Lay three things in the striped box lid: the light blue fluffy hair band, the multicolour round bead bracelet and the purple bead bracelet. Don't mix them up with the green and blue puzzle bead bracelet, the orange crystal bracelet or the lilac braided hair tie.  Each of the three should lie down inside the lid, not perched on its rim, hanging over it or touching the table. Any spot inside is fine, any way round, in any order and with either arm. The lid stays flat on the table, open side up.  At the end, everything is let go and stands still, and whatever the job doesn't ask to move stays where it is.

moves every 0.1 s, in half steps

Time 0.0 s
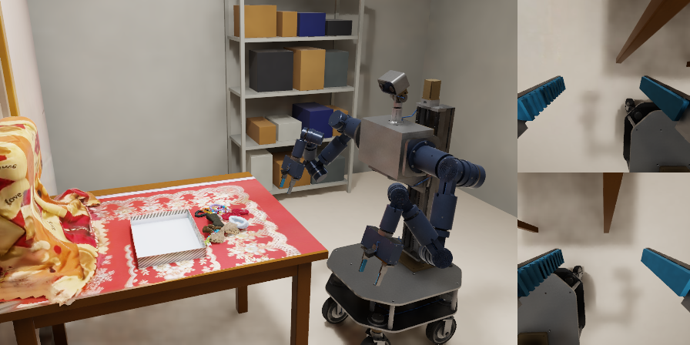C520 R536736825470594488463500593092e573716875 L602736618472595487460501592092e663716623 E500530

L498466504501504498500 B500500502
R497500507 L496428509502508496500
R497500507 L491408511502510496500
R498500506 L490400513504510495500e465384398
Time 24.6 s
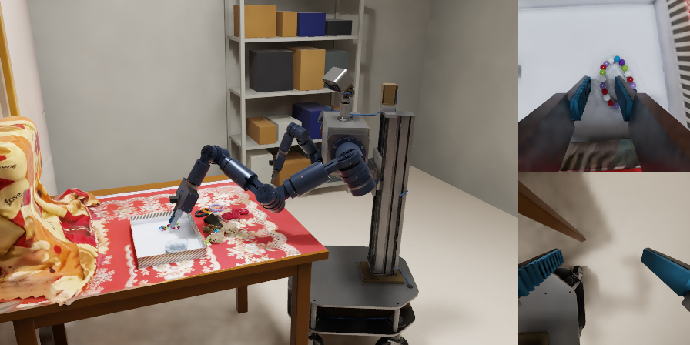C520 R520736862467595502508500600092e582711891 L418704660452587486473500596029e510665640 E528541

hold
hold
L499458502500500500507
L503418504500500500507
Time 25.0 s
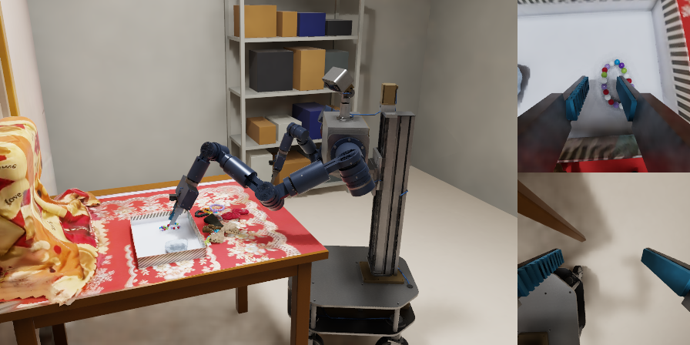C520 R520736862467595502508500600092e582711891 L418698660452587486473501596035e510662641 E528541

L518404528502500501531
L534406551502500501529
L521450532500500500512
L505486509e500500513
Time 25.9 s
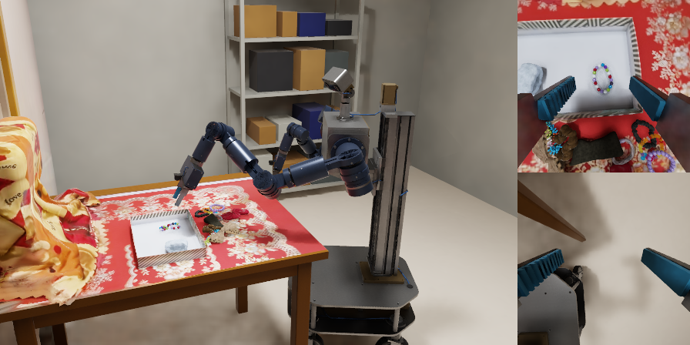C520 R520736862467595502508500600092e582711891 L423684669452587487474500596065e508655648 E528541

L563548624503528479500e501514554
L622574707504546464500e505520593
L662574733503556457500e514518612
L665552699501552461500e520512604
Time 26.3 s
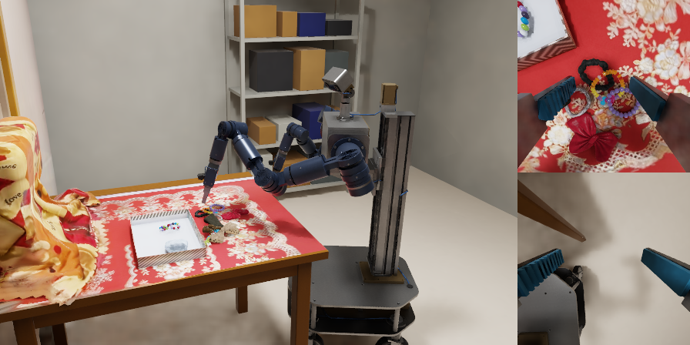C520 R520736862467595502508500600092e582711891 L450698709475597501507501600065e510658664 E528541

L619528622498534475500e516508569
L548506549500514491500e507504528
L509500509
hold
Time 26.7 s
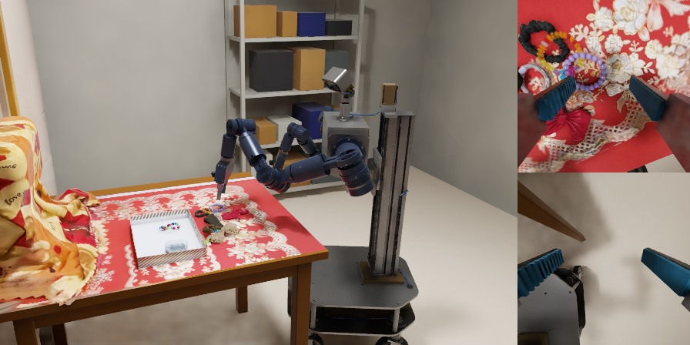C520 R520736863467595503509500600092e582711892 L461700721483599503518500598065e511659673 E528541

hold
hold
L496512500500500500465
L493524501500502500465
L494526504500502500483
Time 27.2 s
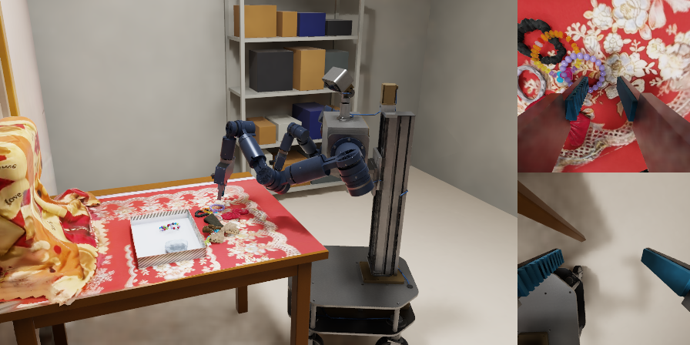C520 R520736863467595503509500600092e582711892 L461703722483599504519500598034e511660673 E528541

L494526504
L493526501
L493526501
L495526502
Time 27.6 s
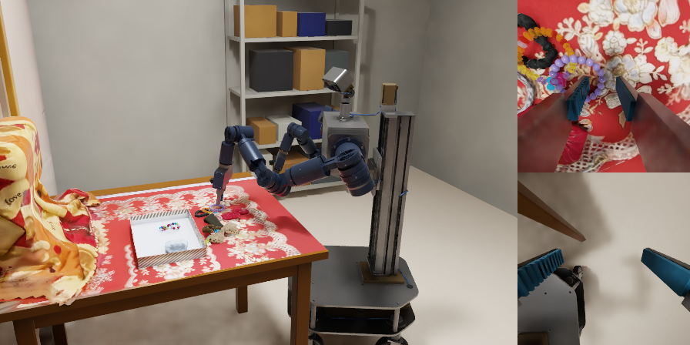C520 R520736863467595503509500600092e582711892 L459709722483599504520500598032e512663673 E528541

L497520503e505518504
L497512501e505516504
L500510500
L500506500502500501468
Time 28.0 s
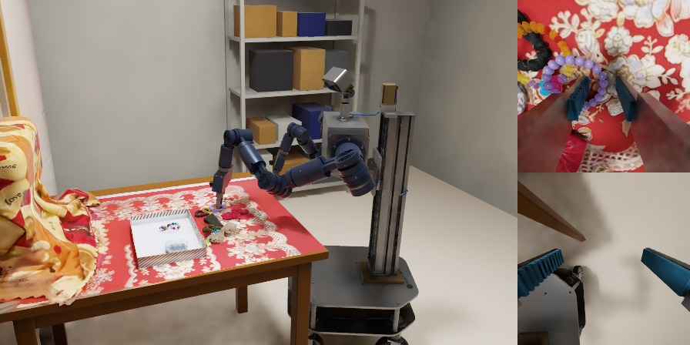C520 R520736863467595503509500600092e582711892 L458712722483599503519500598023e513665673 E528541

L500502500502500501468
L502502501500500500487
L500500500500500500493
L500500500500500500493
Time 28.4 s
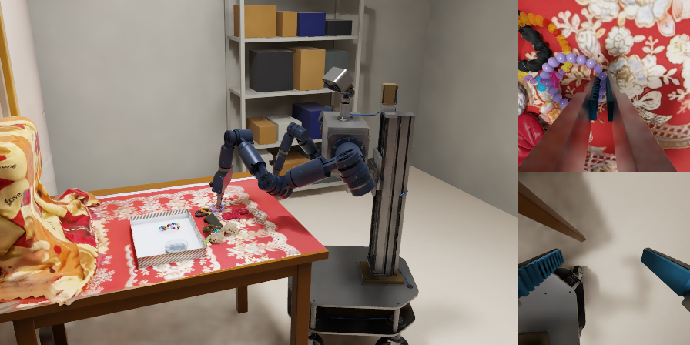C520 R520736863467595503509500600092e582711892 L458712722483598503519500598008e513665673 E528541

L500500500500500500494
L500488500
L500476500
L499450497
L499430497
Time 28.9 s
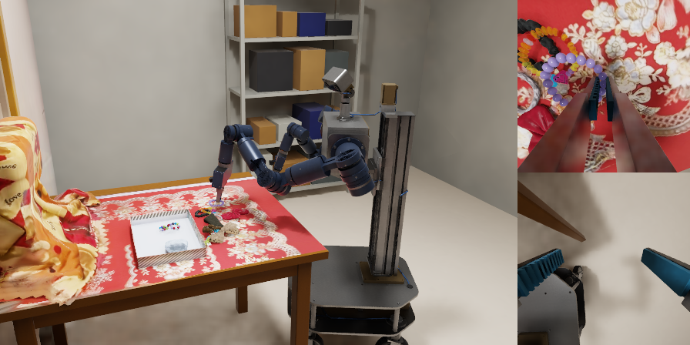C520 R520736863467595503509500600092e582711892 L458705721483598504519499598008e512661673 E528541

L487418472
L475410444
L484446464
L494486493
